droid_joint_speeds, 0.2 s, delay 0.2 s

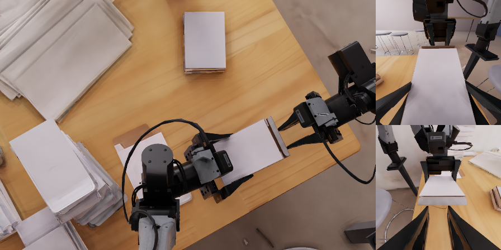R joints 0 97 50 -32 -65 -76, 290 -159 107, 9 91 -41, 99 -11 -2, 35. L joints -32 123 59 33 63 27, 311 -56 81, -13 -97 -23, -99 13 2, 87. Camera 206 120 1264, 17 -11 -98, -52 -86 0

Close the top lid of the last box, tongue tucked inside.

[0.04, 0.06, -0.14, 0.31, -0.23, 0.20, 0.64, 0.00, 0.00, 0.00, 0.00, -0.01, 0.00, 0.15]
